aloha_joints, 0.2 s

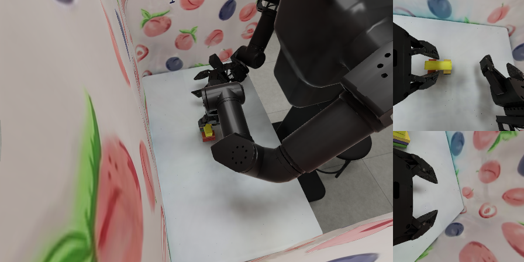R joints 33 -37 34 -94 -40 -29 -45, 246 -337 89, 78 -32 -53, -38 -93 0, 85. L joints -50 10 -99 -100 51 69 18, 224 -104 82, 14 -26 -95, -99 3 -16, 42. Camera 400 387 972, -12 -47 -88, -97 24 0
[-0.865, 0.176, -1.732, -1.752, 0.891, 1.209, 0.314, 0.45, 0.568, -0.654, 0.594, -1.646, -0.694, -0.500, -0.785, 0.90]

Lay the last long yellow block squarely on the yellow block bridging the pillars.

[-0.828, 0.199, -1.664, -1.792, 0.950, 1.264, 0.388, 0.47, 0.568, -0.654, 0.594, -1.646, -0.694, -0.500, -0.785, 0.90]
